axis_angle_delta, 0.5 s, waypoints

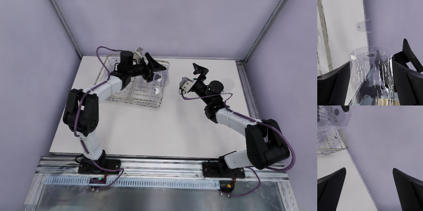R 411 -122 252, 79 61 6, 29 -45 84, 89. L 430 14 230, 48 -84 -25, -8 -33 94, 70. Camera -150 14 889, 50 1 -87, 3 -100 1

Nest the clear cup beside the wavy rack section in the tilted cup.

right position: -2.3 10.0 5.1; rotation: -0.53 -0.54 0.66 42.2; gripper: 9.0
left position: 1.1 1.7 6.1; rotation: -0.83 0.24 0.50 22.5; gripper: 5.0
